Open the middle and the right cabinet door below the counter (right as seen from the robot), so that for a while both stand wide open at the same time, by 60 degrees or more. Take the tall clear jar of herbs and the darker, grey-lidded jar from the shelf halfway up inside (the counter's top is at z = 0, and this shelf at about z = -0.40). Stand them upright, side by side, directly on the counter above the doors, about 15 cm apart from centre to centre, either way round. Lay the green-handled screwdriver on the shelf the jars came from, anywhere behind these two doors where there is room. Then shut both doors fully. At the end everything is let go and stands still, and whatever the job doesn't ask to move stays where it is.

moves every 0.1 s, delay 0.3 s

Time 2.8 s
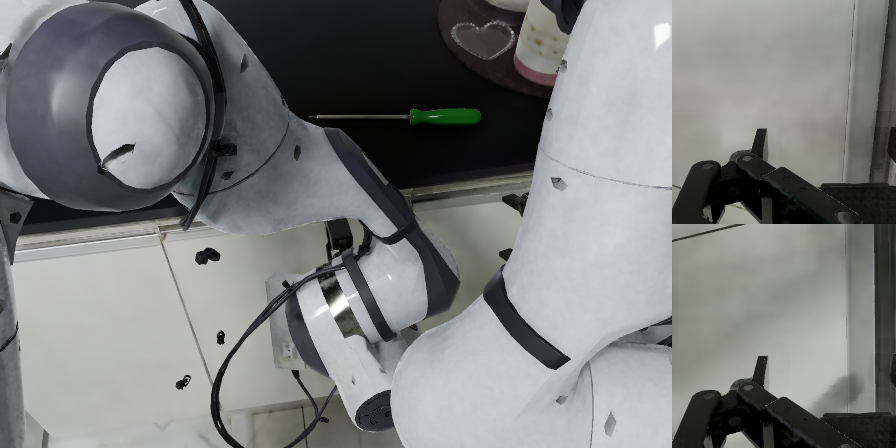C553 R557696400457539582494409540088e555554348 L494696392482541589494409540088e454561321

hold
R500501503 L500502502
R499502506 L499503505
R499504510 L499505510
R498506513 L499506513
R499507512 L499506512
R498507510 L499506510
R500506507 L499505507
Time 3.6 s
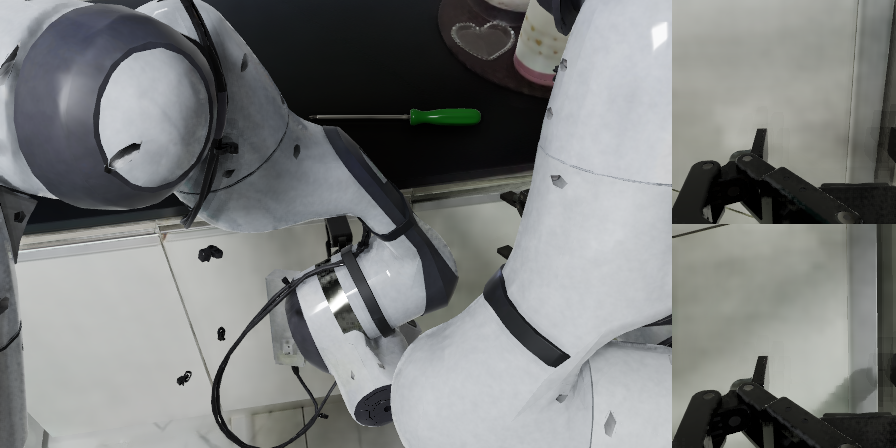C553 R557697403457538582494408540088e555555349 L494697395482541589494409540088e454562322

R500506506 L499505506
R501505500499499500500 L500504499500501500500
R501504495499498500500 L501503492500502501500
R505504483499496498500 L501503479500504502500
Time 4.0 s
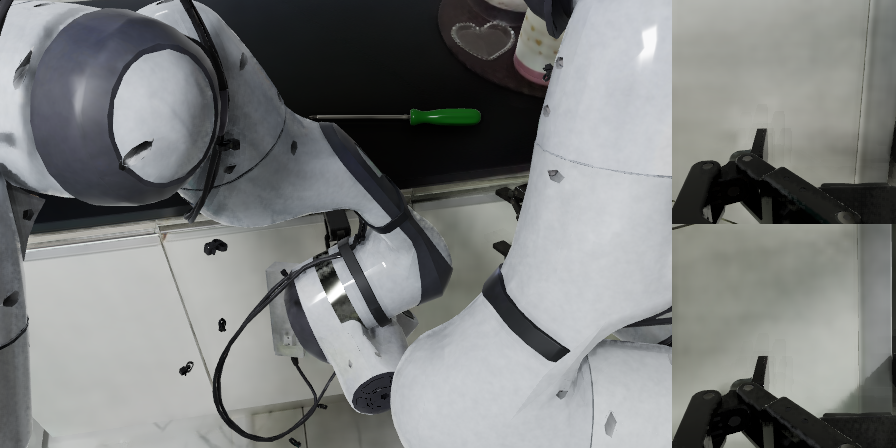C553 R556699407456538582494408540088e554557351 L493699399482541589494409540088e454564324

R508504475500495497500 L501503469499506503500
R511504468500495496500 L500503464499506503500
R513504468500496495500 L498503465499506503500
R511504476500497496500 L498503474500505502500
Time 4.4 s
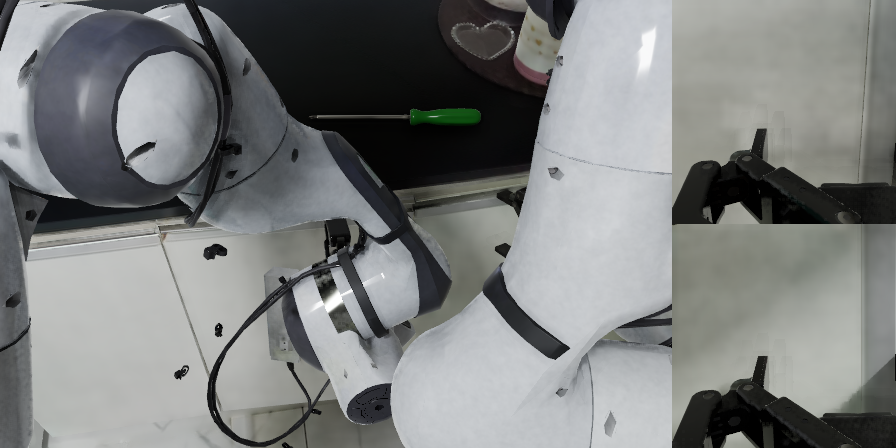C553 R557699404454538580491408539088e556558352 L493700395484540590498408540088e455564323

R508503483500498497500 L498502480499505501500
R507498485 L498497481499504500500
R508493482499501498500 L498491478498504499500
R506479478493502496478 L500478476491503498476
